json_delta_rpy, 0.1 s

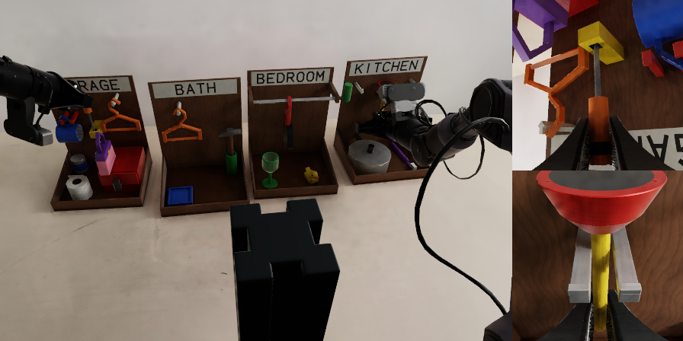R 595 -346 96, 94 6 -34, 7 -100 0, 8. L 538 282 198, 66 -38 -65, 50 87 0, 13. Camera -132 -8 579, 76 -5 -65, -7 -100 0

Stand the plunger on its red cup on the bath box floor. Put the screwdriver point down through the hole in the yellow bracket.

{"right": {"grip": 0.00}, "left": {"position": {"x": -0.3, "y": -0.2, "z": 0.2}, "grip": 0.00}}
